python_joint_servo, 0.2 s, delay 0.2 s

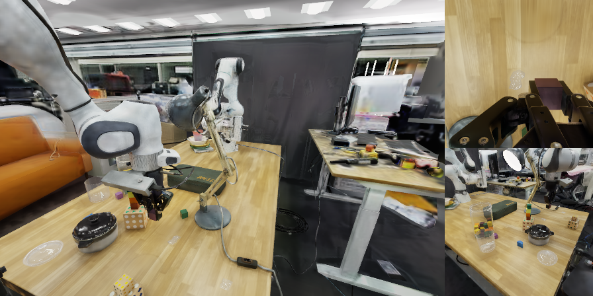R joints 6 19 -14 -136 14 155 -32, 505 -78 132, 1 1 -100, -19 98 1, 26. Camera 200 -494 515, 82 47 -32, 50 -86 2
arm.servo_j([0.113, 0.337, -0.245, -2.365, 0.236, 2.704, -0.554])
arm.gripper.move(0.026)

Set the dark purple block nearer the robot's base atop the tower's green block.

arm.servo_j([0.261, 0.176, -0.207, -2.299, 0.074, 2.467, -0.511])
arm.gripper.move(0.000)
